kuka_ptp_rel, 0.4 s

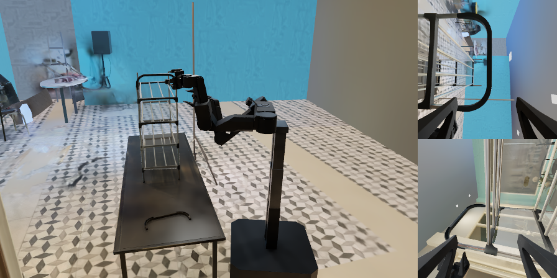R joints -53 -14 -16 -116 -58 -58 53, 653 -171 590, 90 36 26, 25 7 -97, 74. L joints 90 3 7 79 55 78 -75, 695 122 766, 73 -68 -1, 1 0 100, 72. Torso joints 40. Base. Camera 307 2028 1074, 8 -94 -34, -100 -8 0

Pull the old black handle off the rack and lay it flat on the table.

R: GRIP(73.6)
L: GRIP(71.7)
SET_base({forward 16.9, left -9.8, turn_left -0.51})
